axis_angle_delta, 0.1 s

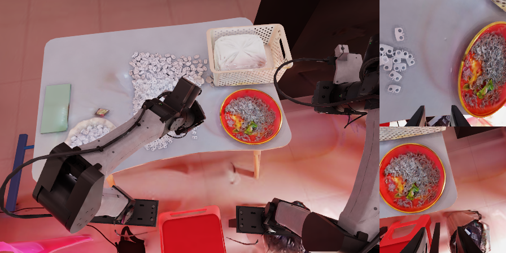R 271 -278 307, 44 0 -90, -1 -100 0, 27. L 290 18 109, 35 -39 -85, 37 -78 50, 23. Camera -33 24 816, 39 2 -92, 6 -100 1

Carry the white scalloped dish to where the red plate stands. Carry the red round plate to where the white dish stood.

right rotation: 0.80 0.54 0.25 0.1; gripper: 2.7
left position: 0.0 1.5 4.3; rotation: -0.07 -0.70 -0.71 6.6; gripper: 2.3
